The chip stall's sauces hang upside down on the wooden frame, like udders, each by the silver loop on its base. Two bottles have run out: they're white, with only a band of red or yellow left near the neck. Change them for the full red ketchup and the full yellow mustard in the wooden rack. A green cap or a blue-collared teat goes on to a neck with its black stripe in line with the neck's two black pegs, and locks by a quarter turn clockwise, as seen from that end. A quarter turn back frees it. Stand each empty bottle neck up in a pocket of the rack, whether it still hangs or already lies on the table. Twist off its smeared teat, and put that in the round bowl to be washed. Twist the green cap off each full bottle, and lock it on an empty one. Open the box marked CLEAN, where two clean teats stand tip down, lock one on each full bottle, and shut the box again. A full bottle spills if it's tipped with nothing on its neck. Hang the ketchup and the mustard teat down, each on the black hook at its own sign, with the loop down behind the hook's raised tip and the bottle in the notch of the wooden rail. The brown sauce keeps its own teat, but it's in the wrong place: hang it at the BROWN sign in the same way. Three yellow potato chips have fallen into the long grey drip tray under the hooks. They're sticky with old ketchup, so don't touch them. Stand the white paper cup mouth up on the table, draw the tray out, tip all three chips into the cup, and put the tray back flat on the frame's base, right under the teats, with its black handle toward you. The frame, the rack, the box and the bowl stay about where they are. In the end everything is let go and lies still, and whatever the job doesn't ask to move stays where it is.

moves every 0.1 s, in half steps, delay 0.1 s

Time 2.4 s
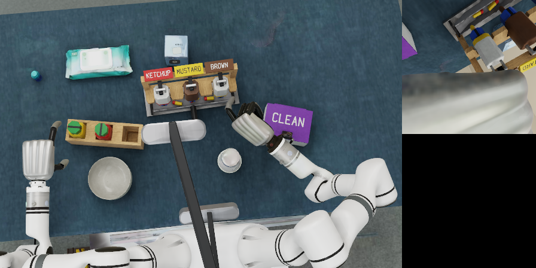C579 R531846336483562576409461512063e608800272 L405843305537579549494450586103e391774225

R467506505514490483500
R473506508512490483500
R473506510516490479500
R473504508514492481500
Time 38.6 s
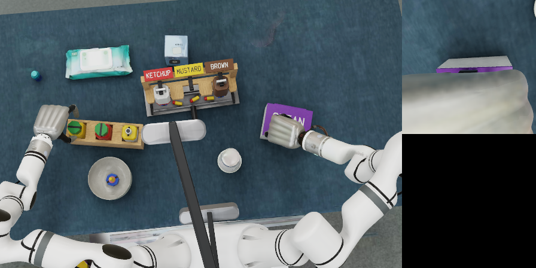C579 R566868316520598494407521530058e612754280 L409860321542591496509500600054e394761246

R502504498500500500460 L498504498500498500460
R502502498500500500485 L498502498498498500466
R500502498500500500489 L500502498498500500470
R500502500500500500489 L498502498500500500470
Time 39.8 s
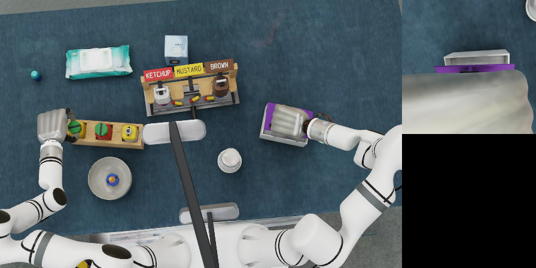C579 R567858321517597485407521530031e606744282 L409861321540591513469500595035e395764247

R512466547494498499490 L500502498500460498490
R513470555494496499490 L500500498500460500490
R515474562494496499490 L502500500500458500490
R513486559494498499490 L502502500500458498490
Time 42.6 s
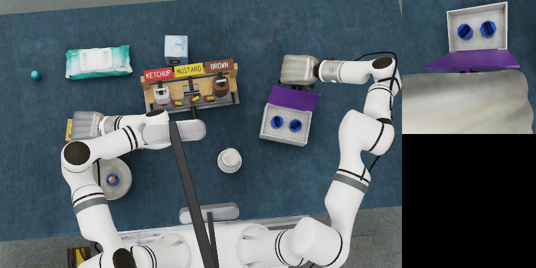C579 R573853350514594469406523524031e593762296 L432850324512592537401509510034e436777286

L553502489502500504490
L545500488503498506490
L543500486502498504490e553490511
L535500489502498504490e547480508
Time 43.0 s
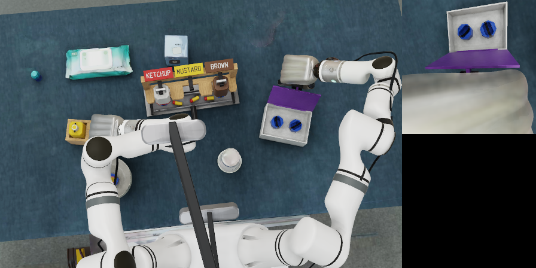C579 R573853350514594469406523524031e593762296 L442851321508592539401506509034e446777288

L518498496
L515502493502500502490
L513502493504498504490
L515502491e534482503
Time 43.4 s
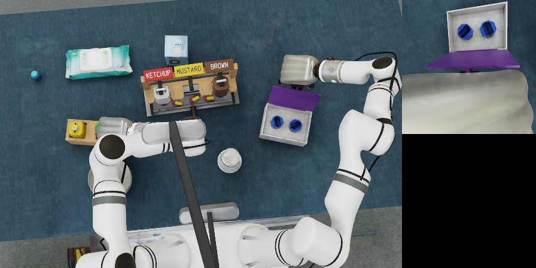C579 R573853350514594469406523524031e593762296 L446851320506591540400503508034e452775289

L513500493504498502490e534474503
L511498495504498502490
L511500493
L511502493502498504490
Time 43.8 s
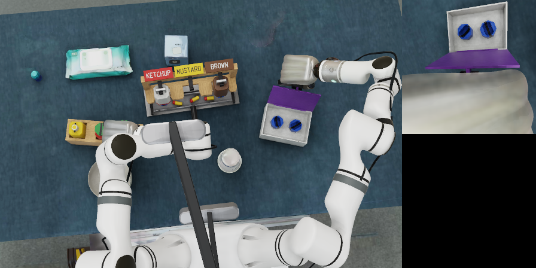C579 R573853350514594469406523524031e593762296 L448850318504591542400501507034e457772290

L509500495e528484501
L504500498e520480500
hold
hold
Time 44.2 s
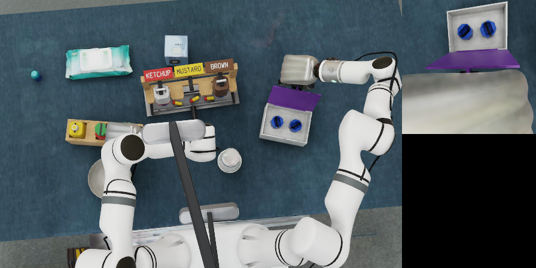C579 R573853350514594469406523524031e593762296 L449851318502591542400500507034e461771290

hold
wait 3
R500500500500500498531 L500522500
R500500498500500498531 L498542500
R494486503500500500518 L500542496
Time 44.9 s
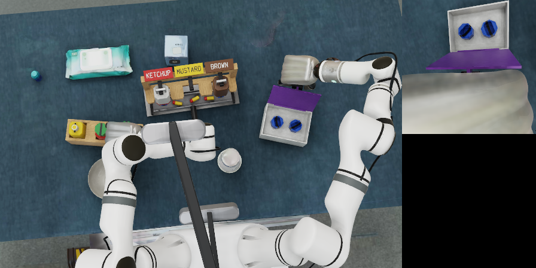C579 R575854349517593468407526525049e593761296 L449854318502590542400500506034e461773289

R481466514502500504506 L500526498
R478448522504498504500 L500520498e512502499
R478438524504498504500 L500522498e514500497
R481446512505514509493 L502522498
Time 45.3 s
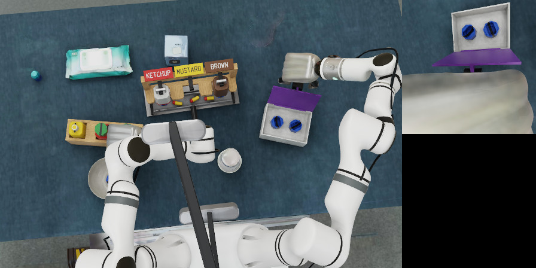C579 R574847351517593468407525525051e593756295 L449859318502590542400500506034e463776289

R484462497505528514493 L500520498
R489470485503536516500 L500512498500516500490
R487472485505536516500 L500506498500532500490
R490478481505536514500 L500504498498538500490
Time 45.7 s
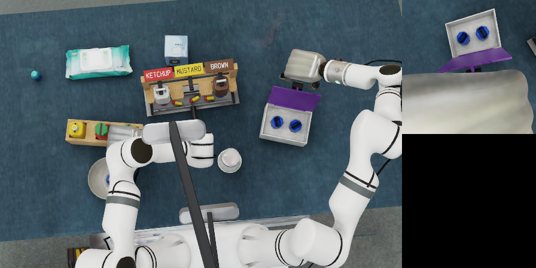C579 R574843348502595468413518546050e596745290 L449861318507590542402499517034e463776289

R492484477503538514500 L500506500498538498490
R490490473503538514500 L500506500500536498490
R490494473503538514500 L500506498500536498490
R493498471503540516500 L502506498498538498490
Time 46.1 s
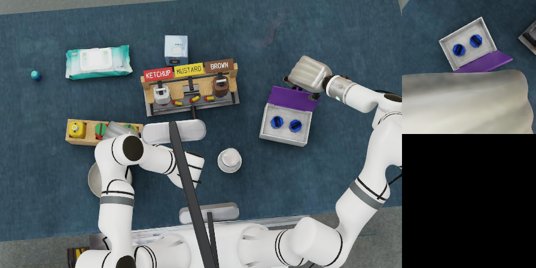C579 R574843341488595470426512567050e602738282 L449861318517590539410499543034e458772290

R493500471503540514500 L502506498498538498490
R493506471501540514500 L500504498498538500490
R492508473501540516500 L500506498498538500490
R494512473501542514500 L502506498498536498490
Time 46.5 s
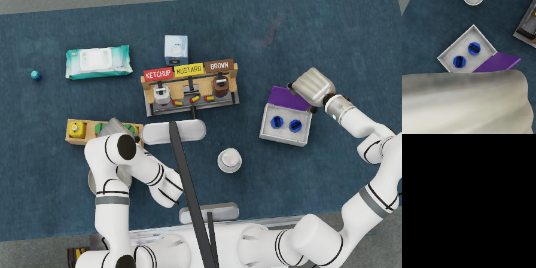C579 R575846334475594477446506584050e608738277 L448861318527591532425499566034e454770290

R494514477501540514500 L502506498498536498490
R492518479501540514500 L502506498500538498490
R498522480503540512500 L500506498498538498490
R498526480503542512500 L500506496498538500490
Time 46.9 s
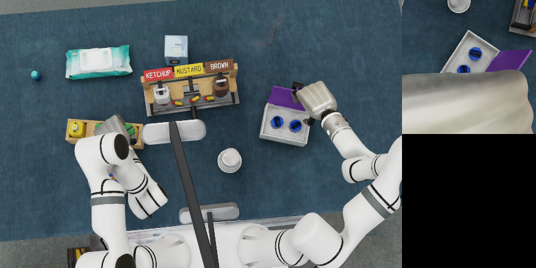C579 R575851328463592485469503595050e610745278 L448861318535590524445499584034e449769290

R501528484501542508500 L500506496498536500490
R499530486501540508500 L501506494498536500490e464496495
R499528490503540508500 L501506494498538500490e460494494
R501530492503540508500 L501506494498538498490
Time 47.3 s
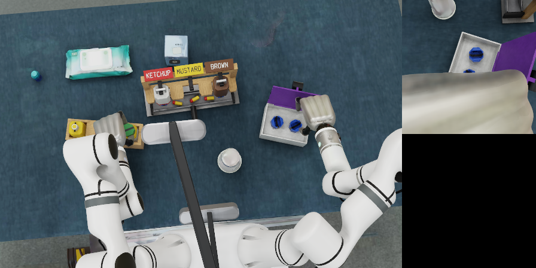C579 R575857324456590497497501600050e611758282 L448861318540591515469498595034e444767289

R501530494501538506500 L500506496496536498490
R502518498502524504500 L500506496498522500490
R500514502502522502500 L500506496498518502490
R505514507504526502500 L500506496498522500490
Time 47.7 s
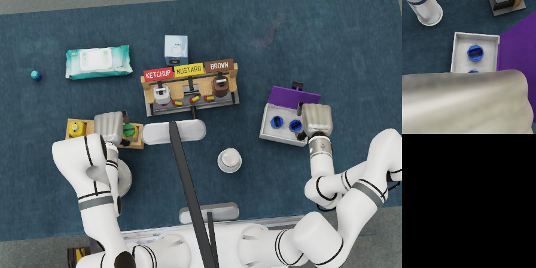C579 R576862323454588507516501599050e610771284 L449861318542591506488499599034e440766288

R502516504502524502500 L500506496498522500490
R504508504502516502500 L501506494498514500490
R503506506502514502500 L501506494496512500490
R505508507502516500500 L500506496496516500490
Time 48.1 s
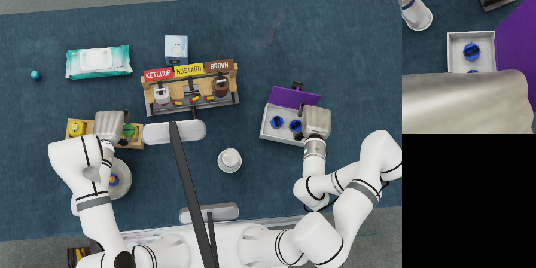C579 R575865323453587513528500596050e607779285 L449861318543590501500499600034e438765288

R503512506502518500500 L500506496498518500490
R503512506502520502500 L501506494498516500490
R503508506502516502500 L499506494498512500490
R504502504500508500500 L498506496498506502490
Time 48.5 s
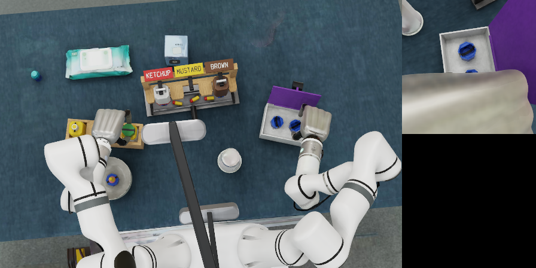C579 R575868323454587519538500593050e605784285 L449861318543590496511499599034e436764287

R504498504 L500506496
R504496504 L500506496
R504496504 L500506496
R504496504 L500506496
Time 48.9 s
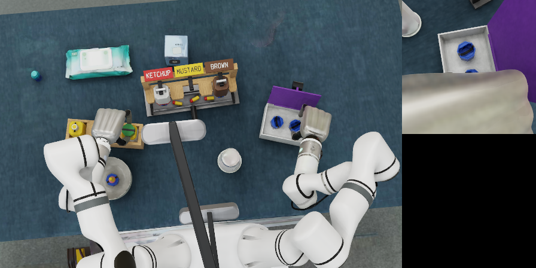C579 R575868323454587519539500592050e605784285 L449861318542591496512499599034e436764287

R504496504 L500506496
R504496504 L500506496
R504496504 L500506496
R502498504 L500506496
R502498502 L498506496
L499506494
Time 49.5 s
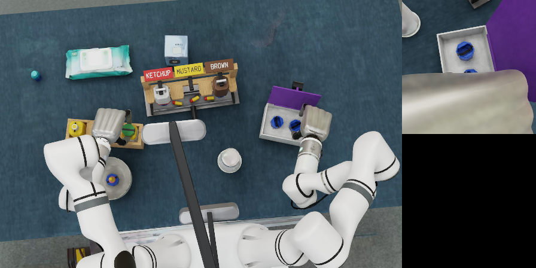C579 R576868324454587519539500592050e604785285 L449861319542591496512499599034e436764287

L500506496
L500506496
R502524500500504500500 L500506496498500500530
R502550500500508500500 L498506496498500500530
R498550496 L500492496498500500523
R498538496 L502476496500500500506
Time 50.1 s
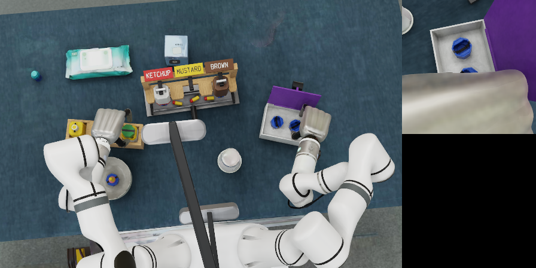C579 R576874324455587521542500591050e603789284 L448861318542591495512500599053e436762287

R500522498 L502454500
R500514496 L502440500
R498508498500500500460 L502450502501496484500
R498504498500500500460 L504470500501492468500
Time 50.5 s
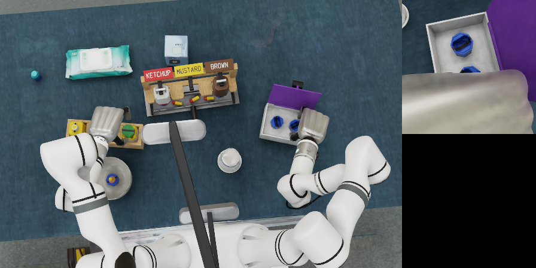C579 R576877324455587521542500591036e602792284 L449851318546589496510499599053e435755286

R500502498500500500469 L502480500501490464500
R500502498500500500469 L506478501503490464500
R500502498500500502469 L510476503503490464500
L512476503501490464500
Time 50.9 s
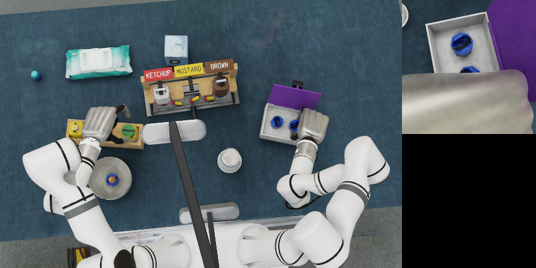C579 R576877324455587521542499591036e602792284 L450847319568573502502496600053e427756282

R500492498 L514474505503490464500
R500480498 L516474505503490464500e464514481
R502460500 L520472506503490464500e466514481
R500446502 L520472506501490464500
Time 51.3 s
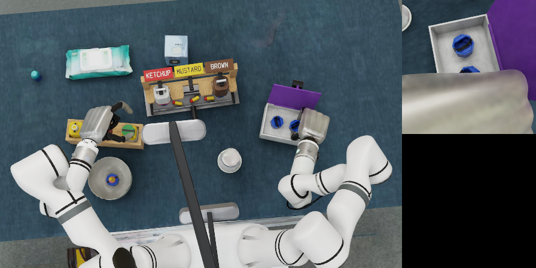C579 R576873324455587521542500591036e603789284 L453841320584553509493495600053e420759279

R500442502 L521470508501490464500
R500442502 L524472506503490464500
R494462499493502513490 L526472506503490464500
R488484499485502529490 L526472506501490464500
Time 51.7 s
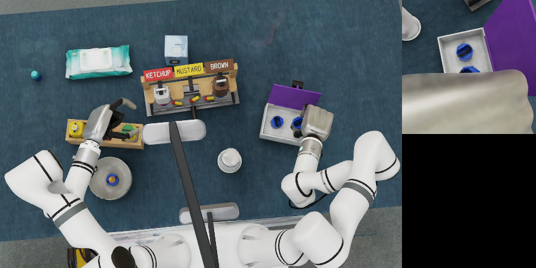C579 R575863324452585519542503591036e607780284 L458835322594530516484497599053e416764277

R476492500481502534490 L527472509501490462500
R466488501481502534490 L527474509503488462500
R445480505481502536490 L527474509503488464500
R437478506481504534490 L527474510501488464500
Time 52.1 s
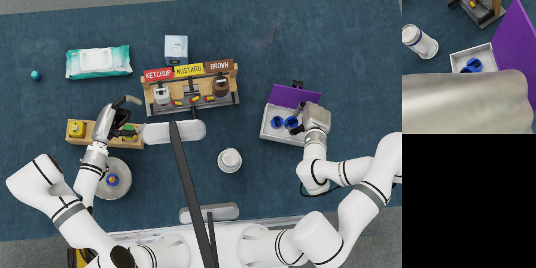C579 R568861323432573509540527588036e612767282 L463829324597504524476500597053e415770276

R431474512483504533490 L523478510501490466500
R431474512483502529490 L521482508501492468500
R445478511488502523490 L516486505502492476500
R443476511488502521490 L516488503502492478500e495530489
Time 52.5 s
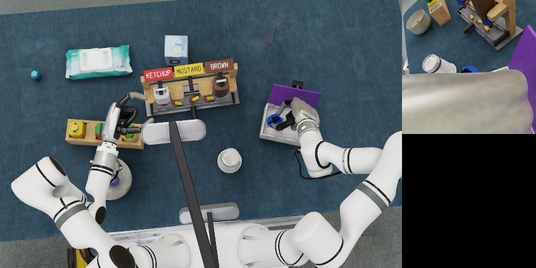C579 R555857325419558503534544583036e611758282 L467825325594483530471505596054e415777275

R439474511486502521490 L516488505502492476500e497532490
R430470514486502523490 L518488506500494474500
R433470512486504521490 L518488506500494476500
R433468512486504521490 L516490505502492476500
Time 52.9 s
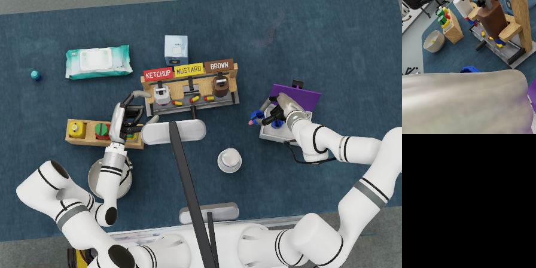C579 R542852327411546499529557577036e607753285 L471823327588468534467509594054e416783274

R433466512488502521490 L514490505502492476500
R455476510493502515490 L510494503499496484500
R455476508491504513490 L508494505499494484500
R445470509488504517490 L510494505502492478500
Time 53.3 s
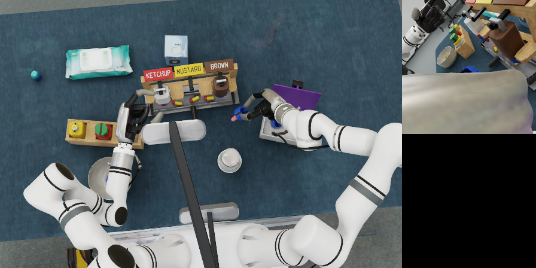C579 R532847328407536498523566571036e603749287 L473821328582456537465513593054e418788273

R433462512488504521490 L514494503502492476500
R455474510491504513490 L510496503501496484500
R455474508491504513490 L508496503499496484500
R445468507488504517490 L510498505500494480500
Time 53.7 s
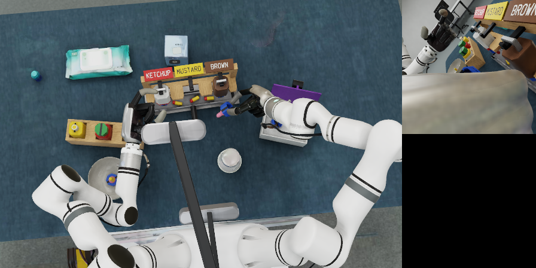C579 R521841330403525497517573566036e599748289 L475820329574445540463517592054e420794272

R433460510486504519490 L512498503500492476500
R453474508491504513490 L508498503501494484500
R455472506491504513490 L502500500501498492500
R449466505486504517490
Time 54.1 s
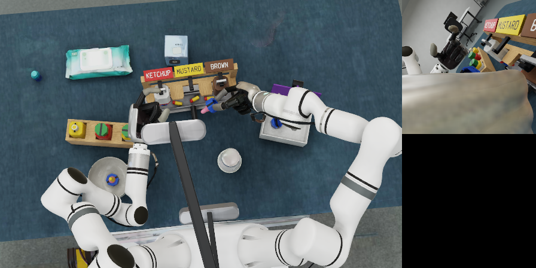C579 R511835331401515498511579560036e596748292 L477820329566437542462521590054e423798272

R435456510486506521490
R457474506491506513490
R457474504491504511490
R455470504489504513490
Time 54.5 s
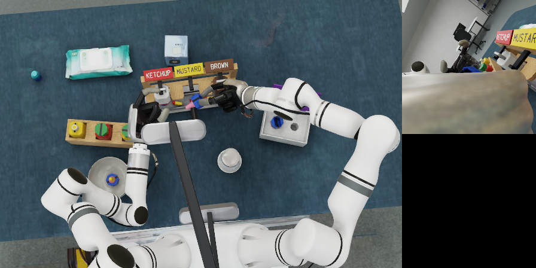C579 R501828333400505500504585553036e594751294 L477820329566437542463521590054e423798271

R451464504489504515490
R464474503491504511490
R478484502493502507490
R482488502495502508490
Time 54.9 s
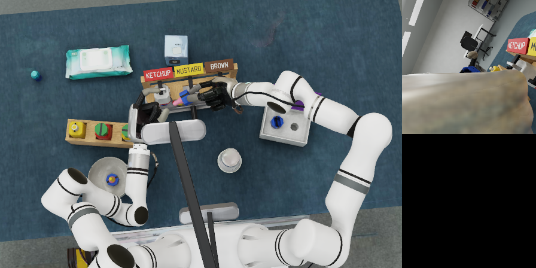C579 R494822333400496502498588548036e591753295 L477820329565437542463521590054e423798271

R482488502495502508490
R484488503495502506490
R488490503496502504490
R488490501496502504490
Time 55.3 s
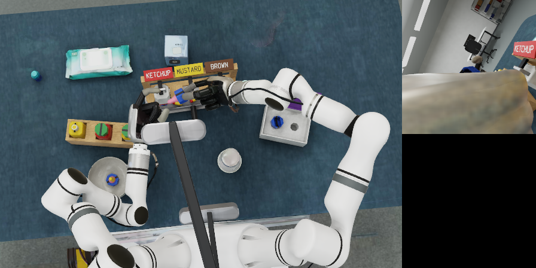C579 R491820334400493504495589545036e591754296 L477820329565437542463521590054e423798271

R488490501495502506490
R488490501495502506490
R488492501
R494496499
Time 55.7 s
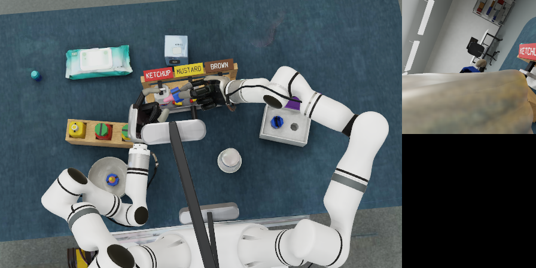C579 R489818334401490505493590543036e590755296 L477820329565437542463521590054e423798271

R496498500
hold
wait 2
L515496507
L527496512500500502500
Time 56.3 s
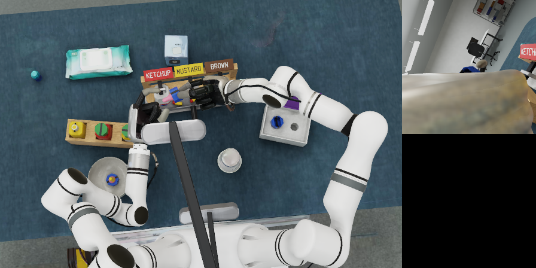C579 R488818334401490505493590543036e590755296 L477819330565437542462521590054e423798272

L531496513
L523498510
L516498505
L514500505
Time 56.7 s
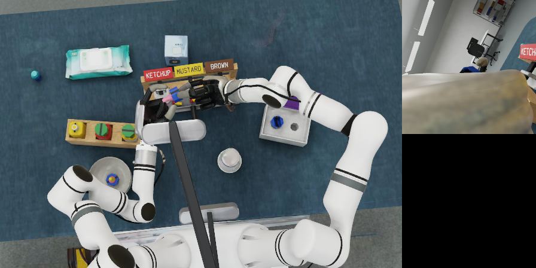C579 R488818334401490505493590543036e590755296 L482819332566437542462521590054e426798273

L514500505
L516500505
L513500507
L510500505
